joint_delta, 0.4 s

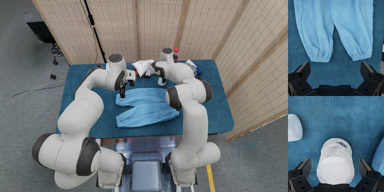R joints 11 37 -3 -98 2 136 51, 667 -159 72, 0 -1 -100, -100 -1 0, 80. L joints -18 -19 3 -140 1 120 29, 421 140 288, 0 -1 -100, -100 -1 0, 85. Camera -102 9 1216, 46 0 -89, -2 -100 -1

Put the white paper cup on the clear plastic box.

R499499501499503496498498 L500500500500500500500501
